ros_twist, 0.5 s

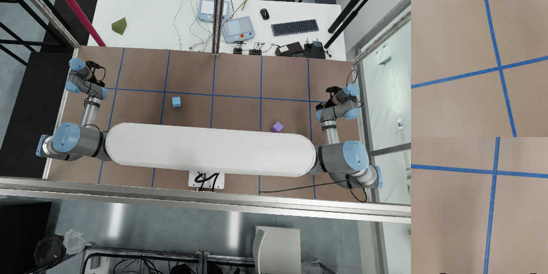R 443 -794 199, -3 0 -100, 9 -100 -1, 88. L 518 836 227, 7 13 -99, -21 -97 -14, 88. Camera -155 11 1621, 24 1 -97, 6 -100 0

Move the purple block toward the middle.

right_twist: {linear: {x: -0.025, y: 0.123, z: -0.065}, angular: {x: -0.10, y: -0.01, z: -0.37}}
right_gripper: {position: 0.088}
left_twist: {linear: {x: 0.000, y: 0.000, z: 0.000}, angular: {x: 0.00, y: 0.00, z: 0.00}}
left_gripper: {position: 0.088}
